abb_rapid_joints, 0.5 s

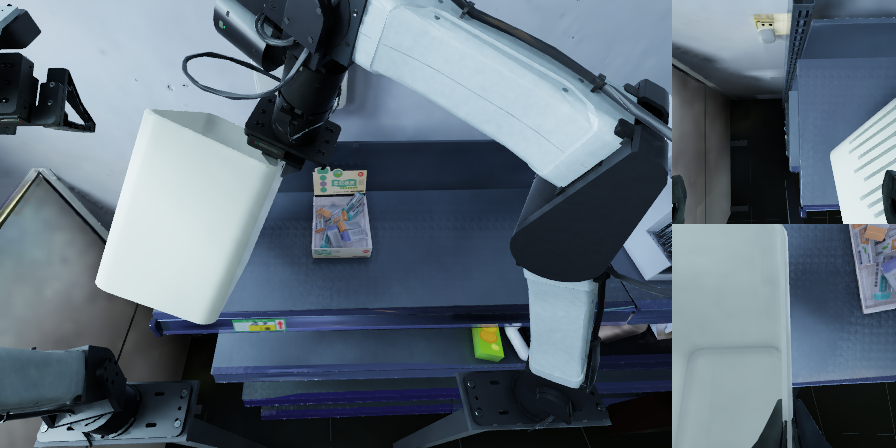R joints 55 117 130 -82 1 72, 260 61 248, 22 30 -93, -24 -90 -35, 4. L joints 13 77 98 -84 7 11, 277 352 311, 48 -2 -88, -1 -100 2, 98. Camera -83 2 564, 61 -3 -79, -3 -100 1
T_ROB_R: MoveAbsJ [55.2,116.6,130.2,-81.6,0.7,71.6], vmax, fine, tool0;
T_ROB_R: g_MoveTo 4.0;
T_ROB_L: MoveAbsJ [12.6,77.0,98.5,-83.6,7.0,11.1], vmax, fine, tool0;
T_ROB_L: g_MoveTo 98.2;

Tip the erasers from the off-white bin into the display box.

T_ROB_R: MoveAbsJ [63.5,121.8,134.6,-77.6,28.5,62.3], vmax, fine, tool0;
T_ROB_R: g_MoveTo 0.0;
